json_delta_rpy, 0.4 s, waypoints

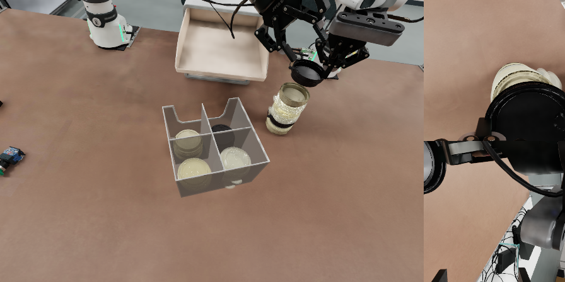R 513 187 357, 40 74 -54, 27 47 84, 67. L 426 305 252, 1 2 -100, -24 -97 -2, 2. Camera 932 5 567, -59 2 -81, -9 99 9

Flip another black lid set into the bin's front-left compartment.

{"right": {"position": {"x": 0.0, "y": 0.1, "z": 0.1}}, "left": {"position": {"x": -3.5, "y": -3.1, "z": 14.2}, "rotation": {"roll": -1.3, "pitch": 0.5, "yaw": 0.1}, "grip": 0.00}}
